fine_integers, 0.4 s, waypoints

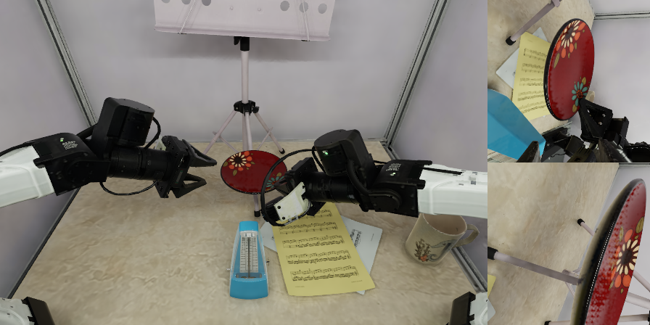R 265 -70 229, 58 62 -53, 35 40 85, 4. L 250 88 286, 42 -74 -52, 26 -45 85, 42. Camera -181 6 666, 77 1 -64, 0 -100 -1
26459,-7034,22934,8902,23080,12733,390,25045,8824,28586,20619,5502,2967,4236

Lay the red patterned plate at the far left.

26441,-7059,23178,8888,23032,12798,0,27633,6884,24039,20640,5494,3014,4272
